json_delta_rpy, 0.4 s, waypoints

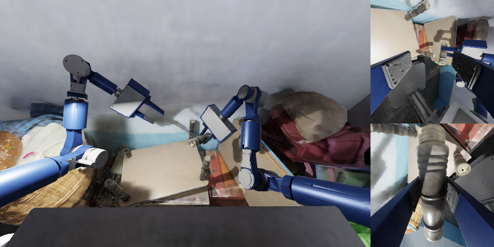R 519 -92 371, 6 38 -92, -81 -52 -27, 37. L 550 134 500, 1 -70 -71, 2 -71 70, 69. Base. Camera 118 -2 889, 70 0 -71, 0 -100 -1

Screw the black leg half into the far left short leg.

{"right": {"position": {"x": 10.2, "y": 72.9, "z": 9.5}, "rotation": {"roll": 6.5, "pitch": 13.9, "yaw": -19.1}, "grip": 0.00}, "left": {"position": {"x": 0.0, "y": 0.1, "z": 0.1}, "rotation": {"roll": 0.1, "pitch": 0.0, "yaw": 0.0}}}
